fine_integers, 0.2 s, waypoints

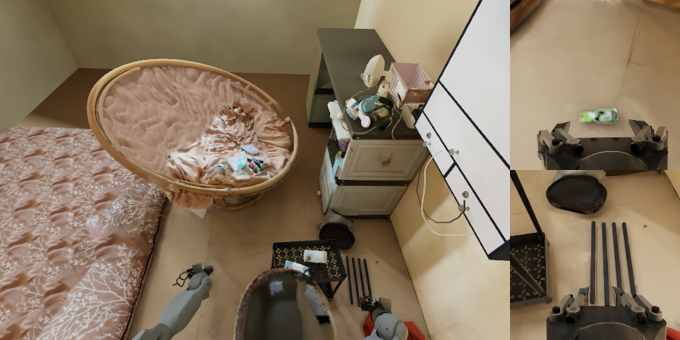R 404 -451 162, 61 -4 -79, -7 -100 0, 32. L 539 363 55, 56 23 -80, 37 -93 -1, 86. Camera -51 34 1489, 68 4 -73, 6 -100 0
40351,-45079,16218,29528,-1007,10062,3208,53945,36288,5452,-28171,-5319,-9392,8607

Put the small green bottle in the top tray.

40321,-45109,16243,29553,-1040,10097,3274,54216,36437,4768,-28194,-5425,-9386,8724
